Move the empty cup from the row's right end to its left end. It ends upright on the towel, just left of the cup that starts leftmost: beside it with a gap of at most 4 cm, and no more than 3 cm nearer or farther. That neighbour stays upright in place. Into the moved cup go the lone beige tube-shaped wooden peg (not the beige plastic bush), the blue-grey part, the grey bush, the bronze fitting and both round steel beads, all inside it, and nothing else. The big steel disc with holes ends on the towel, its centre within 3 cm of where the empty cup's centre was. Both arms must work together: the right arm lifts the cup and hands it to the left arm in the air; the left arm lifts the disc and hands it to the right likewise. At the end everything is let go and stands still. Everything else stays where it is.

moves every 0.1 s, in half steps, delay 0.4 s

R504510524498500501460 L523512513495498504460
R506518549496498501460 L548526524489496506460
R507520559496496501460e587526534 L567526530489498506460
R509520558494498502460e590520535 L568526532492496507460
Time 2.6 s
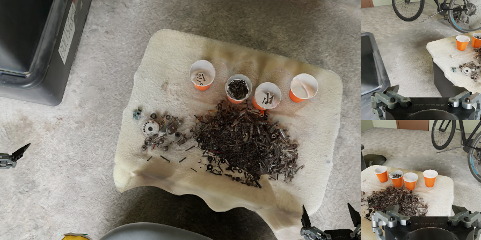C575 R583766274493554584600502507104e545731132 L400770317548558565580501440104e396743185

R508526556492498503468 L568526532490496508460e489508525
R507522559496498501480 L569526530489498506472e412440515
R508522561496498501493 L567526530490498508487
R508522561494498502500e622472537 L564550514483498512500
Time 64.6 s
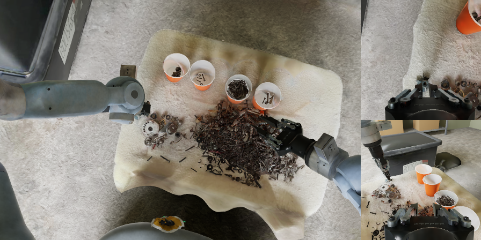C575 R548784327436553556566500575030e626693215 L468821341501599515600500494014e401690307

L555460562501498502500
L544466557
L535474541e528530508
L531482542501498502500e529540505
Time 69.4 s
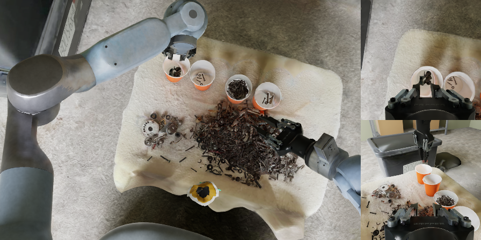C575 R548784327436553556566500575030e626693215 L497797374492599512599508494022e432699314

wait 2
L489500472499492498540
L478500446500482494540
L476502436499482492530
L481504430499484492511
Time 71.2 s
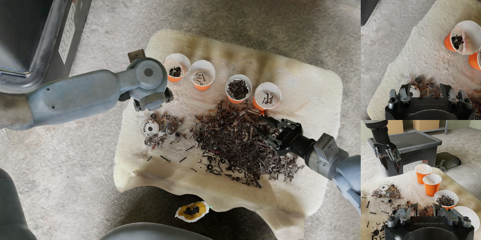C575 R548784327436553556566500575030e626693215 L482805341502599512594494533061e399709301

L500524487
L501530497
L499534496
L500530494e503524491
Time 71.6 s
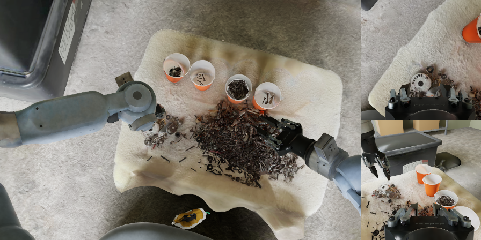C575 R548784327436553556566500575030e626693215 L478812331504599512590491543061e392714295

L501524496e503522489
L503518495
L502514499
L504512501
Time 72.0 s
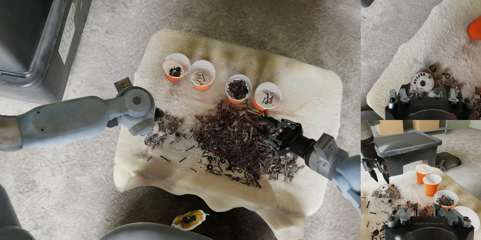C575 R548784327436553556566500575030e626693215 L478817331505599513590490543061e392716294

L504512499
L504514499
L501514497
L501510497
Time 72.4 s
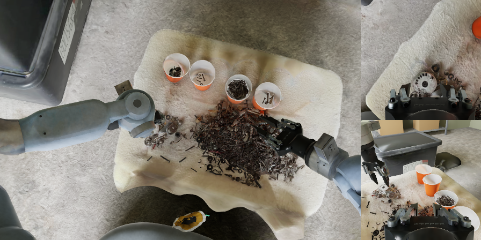C575 R548784327436553556566500575030e626693215 L477820330505599512590490543061e393719292

L502504499
L504502499
L504502499
L504502499
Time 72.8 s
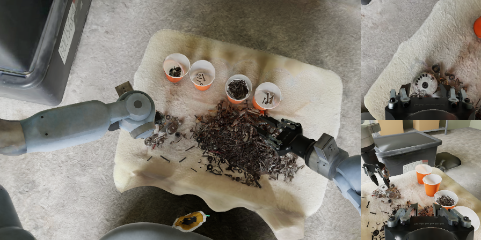C575 R548784327436553556566500575030e626693215 L477822330505599512590490543061e393719292

hold
hold
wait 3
L500500500500500500495
L500500500500500500495
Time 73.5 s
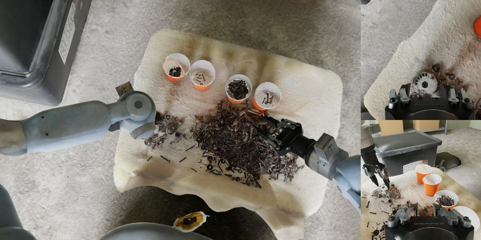C575 R548784327436553556566500575030e626693215 L478823330505599512590490543061e393720292

L500500500500500500495
L500500500500500500495
L500500500500500500495
L500500500500500500495
L500500500500500500495
L500500500500500500495
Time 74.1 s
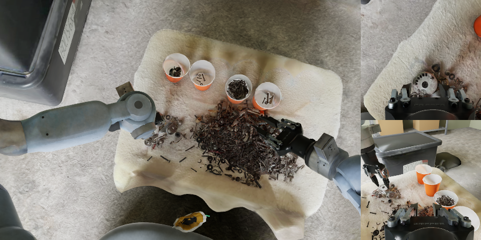C575 R548784327436553556566500575030e626693215 L478823330505599512590490543056e393720292

L500500500500498500495
L500500500500500500495
L500500500500500500509
hold
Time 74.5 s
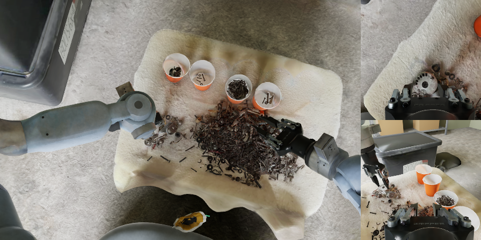C575 R548784327436553556566500575030e626693215 L478823330505599512590490543052e393720292

hold
hold
L492500509
L489498516
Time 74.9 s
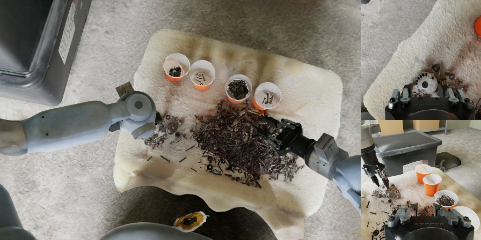C575 R548784327436553556566500575030e626693215 L478823330505599512590490543051e393720292

L485498520
L482500521
L484500516
L486500515
L489500512
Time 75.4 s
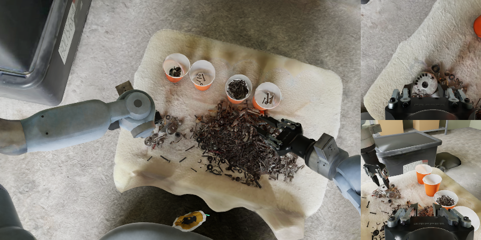C575 R548784327436553556566500575030e626693215 L477823331505599512590490543052e393719292

L491504510e495510491
L490508508e497512491
L491510505
L492510503
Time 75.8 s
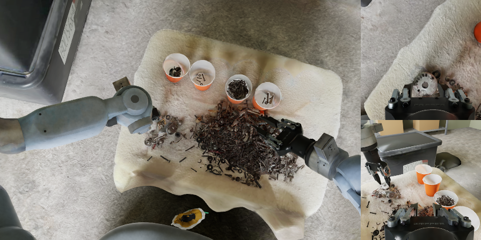C575 R548784327436553556566500575030e626693215 L476823333506599512590490543052e393719292

L492508503
L494504500
L494504500
L496502499
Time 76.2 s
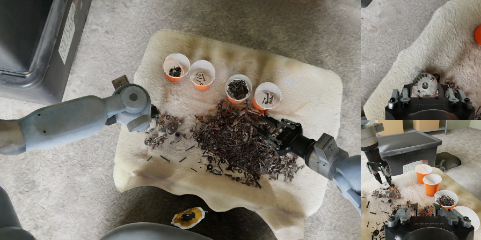C575 R548784327436553556566500575030e626693215 L475823335506599512590489543053e392720291

L496502499
L496502499
L496502499
L496502499
L496502499
L497502499
L497502499
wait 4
R500500500500500500540 L497502499500500500490
R502500499500500500540
R500500500500500500530
R500500500500500500511
hold
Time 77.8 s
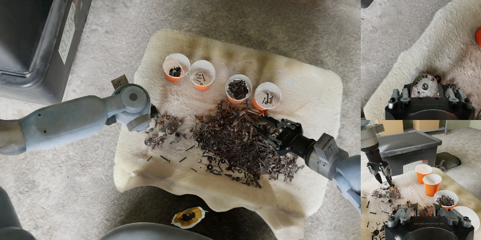C575 R548784327436553556566500575035e626693215 L475824335505599513589490543052e392720291

hold
hold
hold
L499470498500504500490
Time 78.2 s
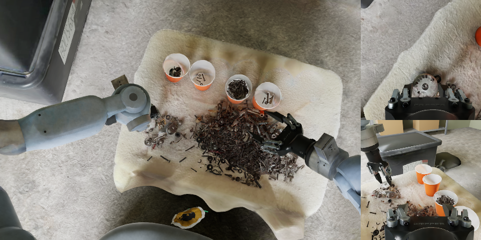C575 R548784327436553556566500575070e626693215 L475824335505599513589490543052e392720291

L504440499501508497490
L509440503503508497490
R471504501504486501500 L517444507504518494490
R440508503509474503500 L520446502504528492490
R448510503507478502500 L515454506504520494490
R454514501506478500500 L527458504504522494490
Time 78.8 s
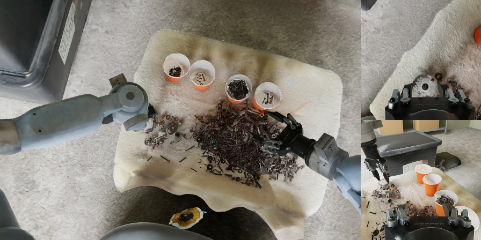C575 R548784327436553556566500575070e626694216 L474818334505599512591490541051e390718291

R442512503511472501500 L536458501506528492490
R449510505509478501500e484532535 L531464504504522492490e497496499
R453514503507480502500e481534532 L532470502504522494490e503500501
R442514505509474501500 L542472501506526494490
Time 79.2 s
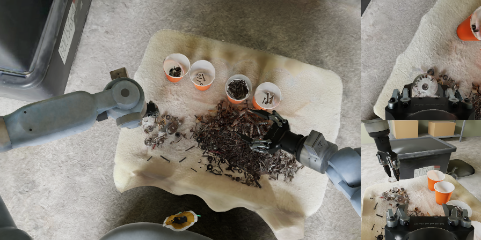C575 R538784327427549548554497584070e624697222 L476810334510599513596487526051e388714291

R449510505507478502500 L542476499504522492490
R454510509507480502500 L544478500504522492490
R446516508511474501500 L552476499504528492490
R451514506509478501500 L546480497503522495490
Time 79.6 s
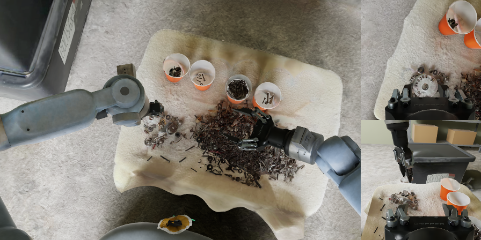C575 R526786327419545537538491592070e620702230 L481805334515598513598484509051e388713292

R458520512503492501500e475534525 L539482502504518494490
R451528517e473538522 L540482499504522494490
R435526513 L544480498503522495490
R458518508 L532484502503514495490
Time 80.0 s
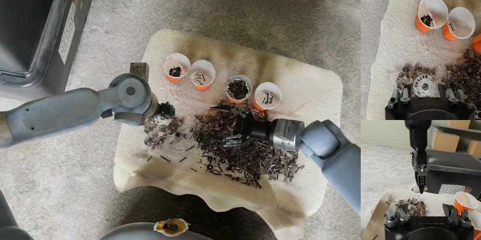C575 R514788328413542525521486597070e615707240 L489801333521597512598480492051e390712294

R472516510 L516490503501504497490
R474518511 L507494502
R469518508 L506494500
R477516508 L506494500e501480508
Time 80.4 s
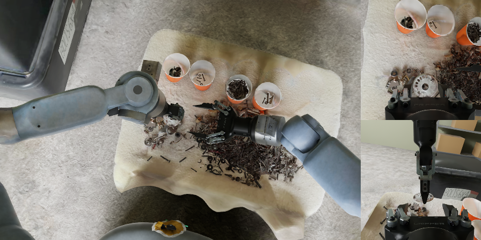C575 R504792330412541523519485597070e609713246 L496799333525596511595478479051e393712296

R483514506 L506494500e499478511
R487512504 L505492503
R489510504 L504492501
R491510503e491516499 L506494500
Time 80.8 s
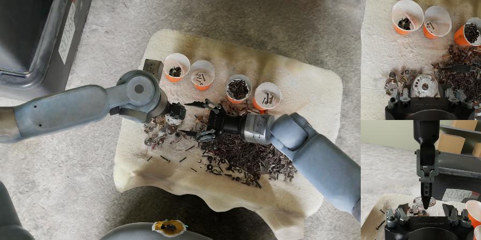C575 R498795332412541524519485597070e606715249 L496799333525596510595478478051e393712297

R490510501e493516498 L506494500
R490508501 L506494500e498484507
R491506503 L506494500e498480507
R495504504 L503492503
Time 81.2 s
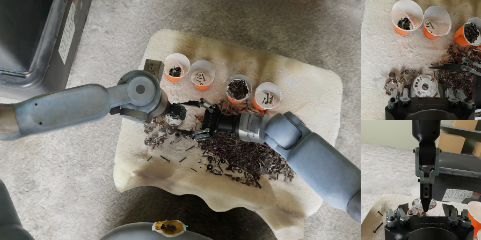C575 R495796333412541524519485597070e604717250 L496799333525596510595478478051e394709298

R499504503 L505492503
L506494500
L506494500
L506494500
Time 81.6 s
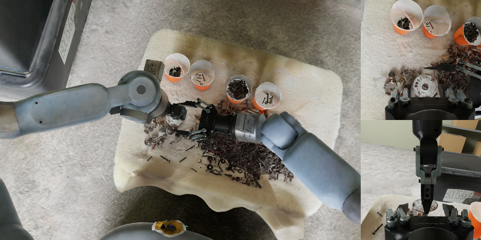C575 R493797333412541524519485597070e603719250 L497799333525596510595478478051e394708299

L506494500
L506494500
L504494501
L502496499
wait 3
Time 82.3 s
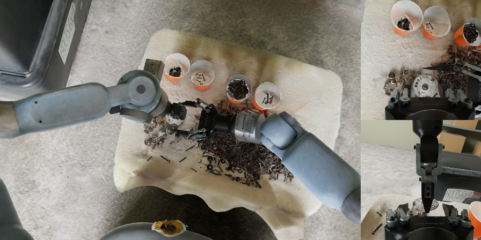C575 R493798333412542524519485597070e602719251 L497799333525596511595478478051e394707299

R498496501
R496492501
R496492501
R498492501
R500494500
R500496500
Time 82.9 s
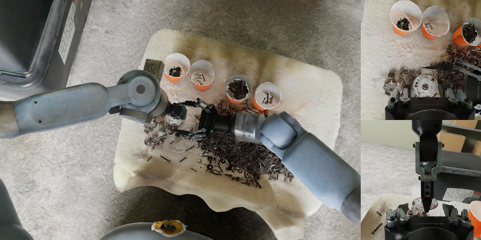C575 R493798333412542524520485597070e602719251 L497798333525596510595478478051e394707299

R501496502
R501496502
R501496502
hold
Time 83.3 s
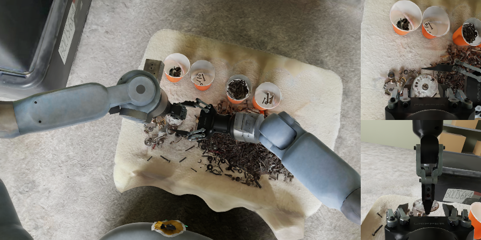C575 R493797333412542524519485597070e602719251 L497798333525596510595478478051e393707299

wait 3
R500500500500498500493
R500500500500498500493
R501500502500500500486
R500500500500500500486
R499500498500500500486
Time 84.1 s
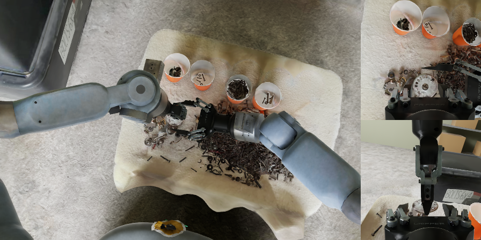C575 R493797333412542524519485597069e603719251 L497798333525596510595478478051e393707299

R500500500500500500486
R500500500500500500486
R500500500500500500493
R500500500500500500493
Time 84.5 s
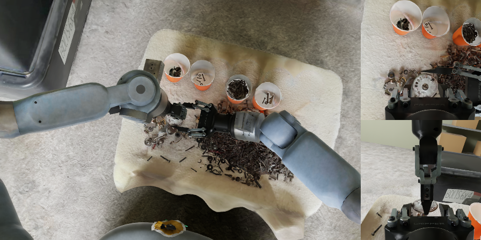C575 R493797333412542523519485597054e602719251 L497798333525596511595478478051e393707299

R500500500500500500493
hold
hold
hold
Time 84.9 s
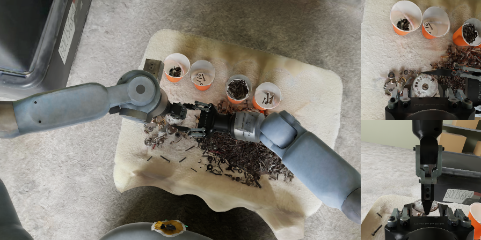C575 R493797333412542523519485597051e603719251 L497798333525596511595478478051e393707299

L502500499500500500514
L502500499500500500510
L500500500500502500508
hold
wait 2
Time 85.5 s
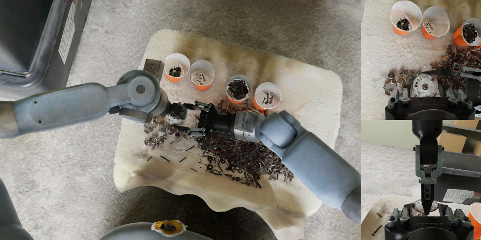C575 R493797333412542523519485597051e603718251 L497798333525596511595477478056e393707299

hold
L494476500
L487452498
L492462501
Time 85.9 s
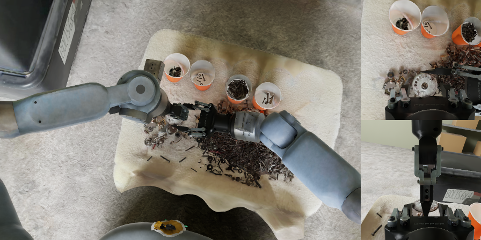C575 R493797333412542523519485597051e603718251 L497798333526596510595477477061e393707299

L498484501
hold
hold
hold
hold
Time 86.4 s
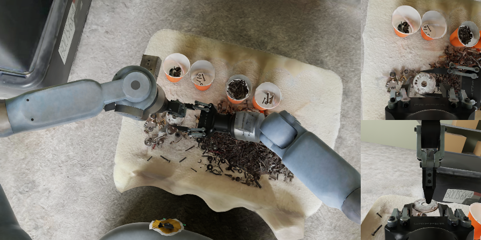C575 R493797333412542523519485597051e603718251 L496792333526596510595477477061e391704298

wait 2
R530500502500506500490 L500500500500498500493
R559500506498512501490 L500500500500498500493
R552502504497510499490 L500502500500500500486
R547502501498510501490 L501508497501514502486
R555498501498512501490 L501512496501528504486
R553504501498510501490 L501510497501522502486
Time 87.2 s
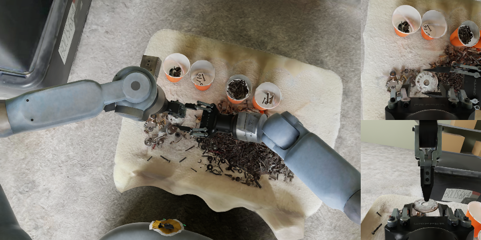C575 R497797334413542526521485597051e604718249 L496792333526596511595477477058e391704298

R549500502498510501490e516506465 L504510499501522502486e511478513
R558500502496512501490e518506458 L504514499501530504488e515472518
R553504501496510501490 L501510502504524505493
R549502501498510501490 L500510500501522504500
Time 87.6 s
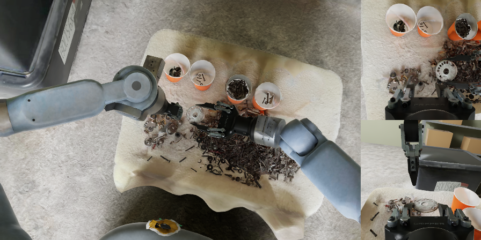C575 R508797335415543532529487595051e609716243 L495793332525596508592479467040e392704299

R560500503498512501490 L504514494501530504500
R554502503497512499490 L501510502501522504500
R549502502498510501490 L495510504502524506500e541410533
R558500502496512501490 L497512503504530505500
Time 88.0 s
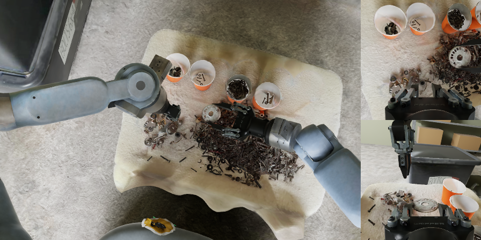C575 R518797336418543538536489592051e612716237 L496795331524597505585481451027e394699302

R553504501497510499490 L493510504504522507500
R554504503497510499490e509504470 L492510503502522506500e549438520
R560502503496512501490e508506466 L499514498502530506500e562432521
R553504501496512501490 L494508506504524507500
